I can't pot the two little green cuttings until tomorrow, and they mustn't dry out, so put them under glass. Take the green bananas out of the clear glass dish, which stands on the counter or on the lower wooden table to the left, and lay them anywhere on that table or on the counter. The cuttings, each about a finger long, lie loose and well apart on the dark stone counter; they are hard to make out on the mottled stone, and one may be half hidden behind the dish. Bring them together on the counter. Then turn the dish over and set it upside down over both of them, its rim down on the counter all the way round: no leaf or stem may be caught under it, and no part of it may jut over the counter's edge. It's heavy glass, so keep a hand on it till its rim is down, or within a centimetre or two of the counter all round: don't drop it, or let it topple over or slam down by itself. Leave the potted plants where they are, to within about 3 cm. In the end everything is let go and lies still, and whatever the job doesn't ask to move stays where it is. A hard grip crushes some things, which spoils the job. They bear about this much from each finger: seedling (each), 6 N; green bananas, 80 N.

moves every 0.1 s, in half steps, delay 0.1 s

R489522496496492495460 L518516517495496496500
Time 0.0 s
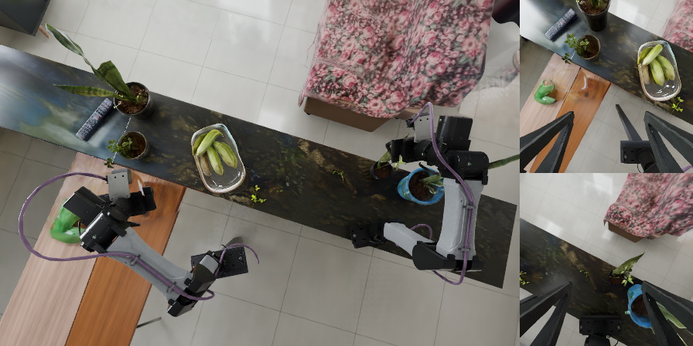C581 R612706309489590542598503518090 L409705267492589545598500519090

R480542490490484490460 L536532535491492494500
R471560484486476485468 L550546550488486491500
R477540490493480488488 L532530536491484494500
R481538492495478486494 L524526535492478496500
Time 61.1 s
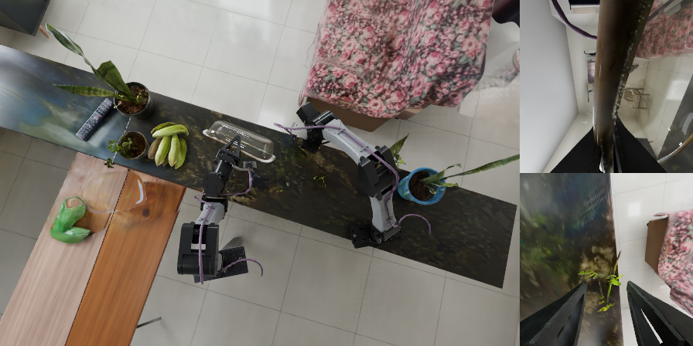C581 R554778326501600498542501591051 L483726318539496592504600503007

R502512496 L500490500
R502512496 L500490500
R504512495 L500490500
R502510496 L500490500
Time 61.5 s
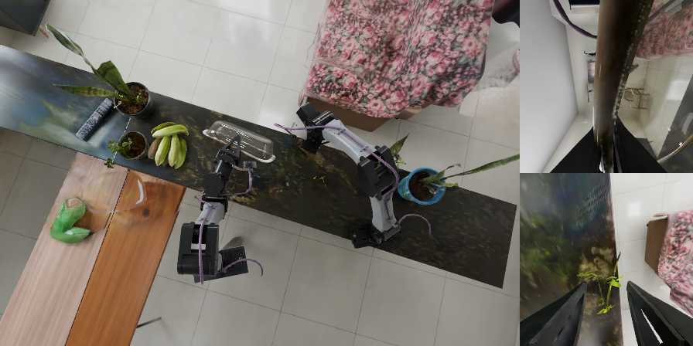C581 R554779326501600499542501591051 L483726318539496592504600503007

R502504499 L500490500
L500490500
L500490500
L500490500
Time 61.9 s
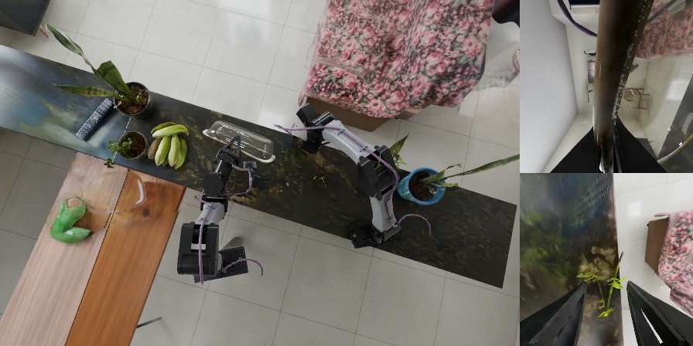C581 R554780326501600499541501591051 L483726318539496592504600503007

L500492500
L502492499
R500500500500500500480 L500490500
R500500500500500500480 L500492500
R500500500500500500489 L500490500
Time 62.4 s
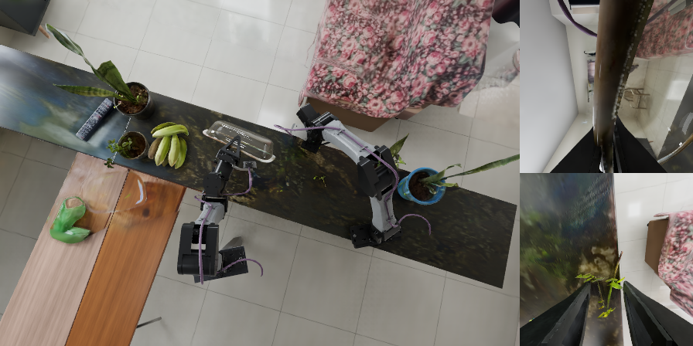C581 R554780326501600499541501591037 L483726318539496592504600503007

L500492500
L500492500
L500492500
L500492500
L500492500
L500492500
L500492500
L500492500
L500492500
L500492500
L500492500
L500492500
R495496484 L500492500
R490494470 L500490500
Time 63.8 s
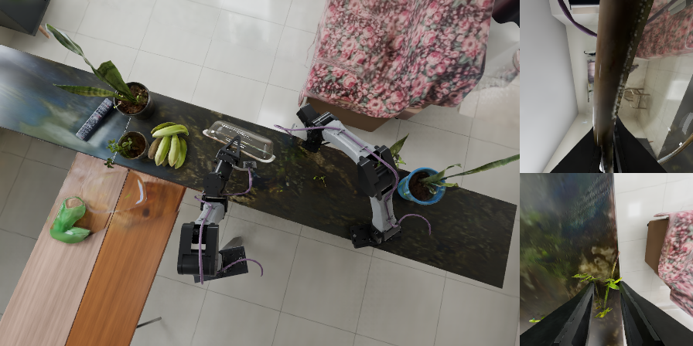C581 R554780326501600499541501591032 L483726318539496592504600503007

R491494472 L500492500
R484478449 L500492500
R481462434 L500492500
R485464444 L500492500
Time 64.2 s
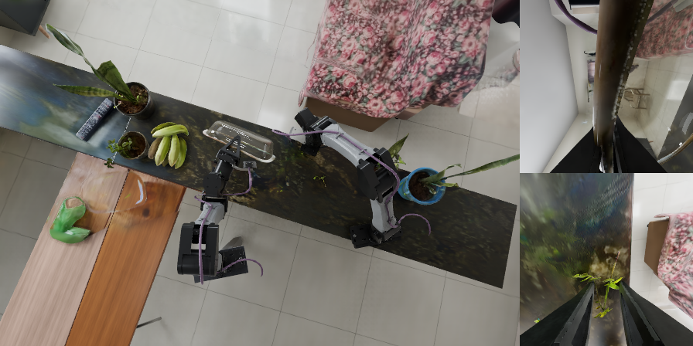C581 R553780321502600499540500592032 L483726318539496592504600503007

R489466468 L500492500
R496468498502506503500 L500492500
R502472506504508502500 L500492500
R505472506504508502500 L500492500
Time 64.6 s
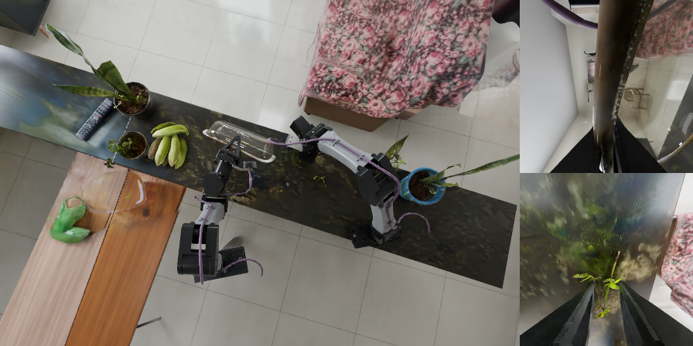C581 R550779314503600497538502592032 L483726318539496592504600503007

R502472506505506504500 L500490500
R502478506 L500492500
R504490505 L500492500
R506502501 L499492498
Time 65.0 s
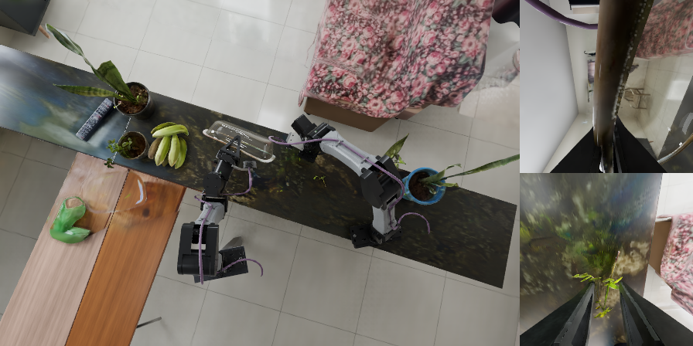C581 R550775315500600500540500592032 L483726319539495592504600503007

R504508499 L499492498
R503508498 L500492497
R503508498 L502492499
R502508499 L500492497
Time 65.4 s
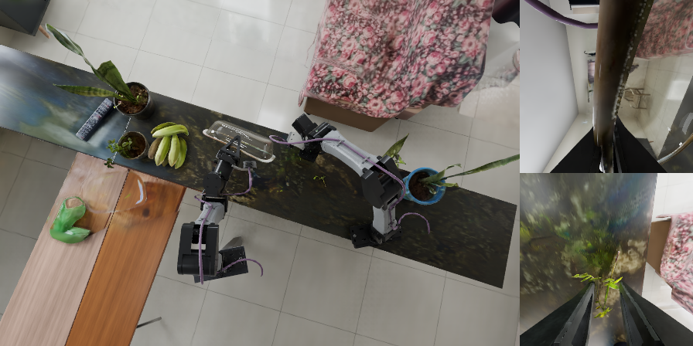C581 R550774316500600499541500591032 L483726319539495592504600503007

R500506500 L499492498
R500504500 L499492498
R500504500 L502492499
R500504500 L502492499
R500504500 L499492498
R496506481499484498500 L499492498
R493506460499468498500 L500492497
R489504446500456500500 L502492499
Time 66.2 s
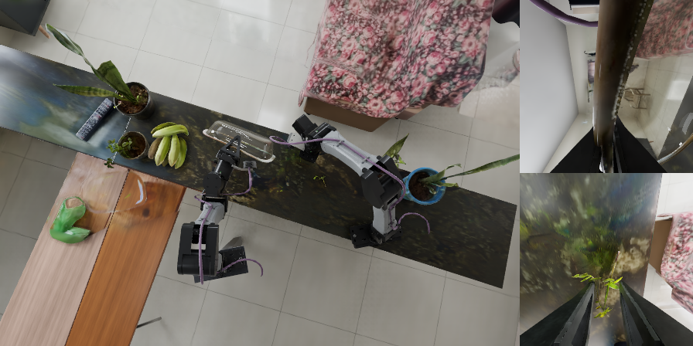C581 R551776314502600498539501592032 L483726319539495592504600503007

R480492440502448503500 L499494498
R470478447508446507500 L499494498
R469472456510446510500 L499492498
R475476474507460510500 L502494499
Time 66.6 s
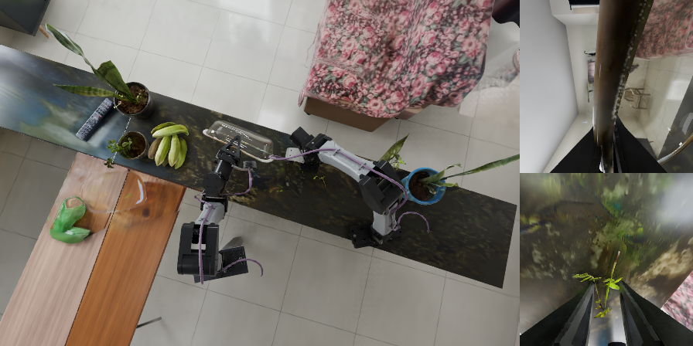C581 R551778303505600495518504598032 L483726319539495592504600503007

R479482476506462508500 L502492499
R480486477506466508500 L499492498
R480486470505466506500 L499492498
R479482476505472506500 L499494498
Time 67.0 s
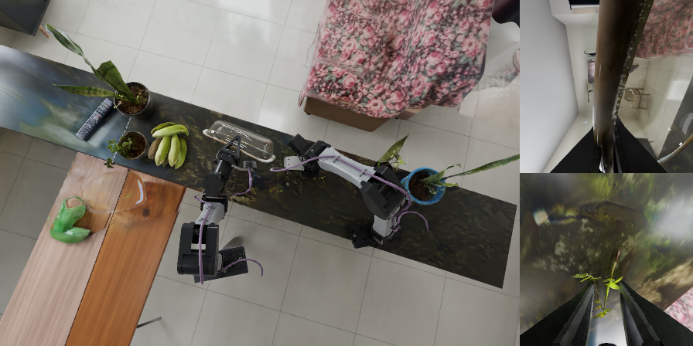C581 R550778297504600496499504600032 L483726319539495592504600503007

R480488490506480508500 L502494499
R484496499506488508500 L502494499
R487502502505492506500 L499494498
R487498502505494506500 L499494498
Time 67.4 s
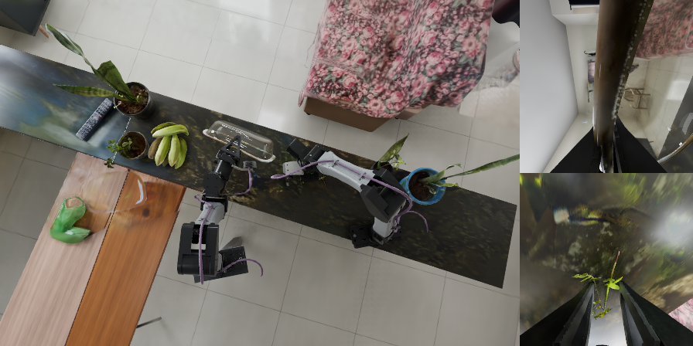C581 R549778295504600497493504600032 L483726319539495592504600503007

R487500502505494506500 L500494500
R488504501504494505500 L502492499
R490504500504494505500 L500492500
R488502501502496503500 L499492498
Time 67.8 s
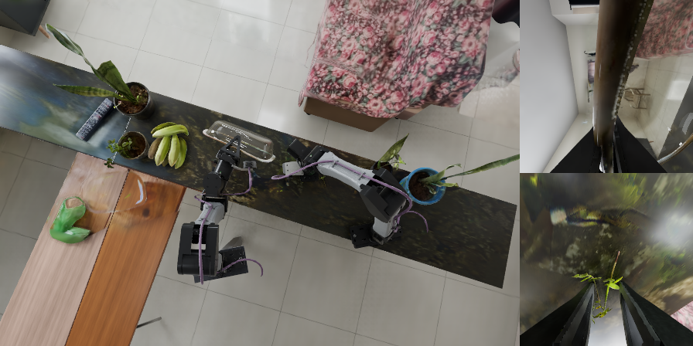C581 R549779296503600498492503600032 L483726319539495592504600503007

R490498500502496503513 L499494498
R490496500502496503513 L502492499
R490496500502496503508 L502494499
R490496500 L499494498
